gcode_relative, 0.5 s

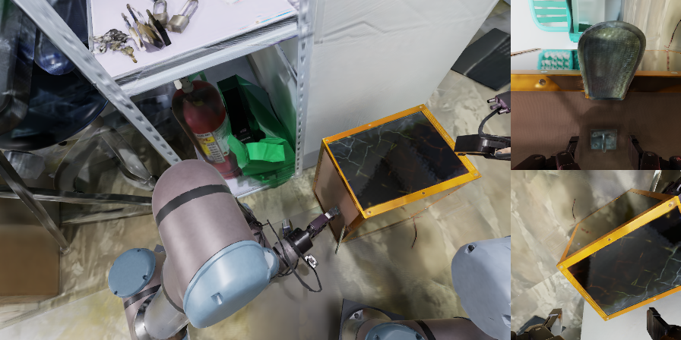R 370 -369 617, 46 0 -89, -1 100 -1, 88. L 317 -161 215, 80 -61 0, 0 0 -100, 55. Camera 66 -81 1061, 37 22 -90, 26 -96 -13

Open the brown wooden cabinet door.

T2 G91 G1 X0.3 Y0.0 Z0.5 A-0.3 B0.0 C0.3 S14.8
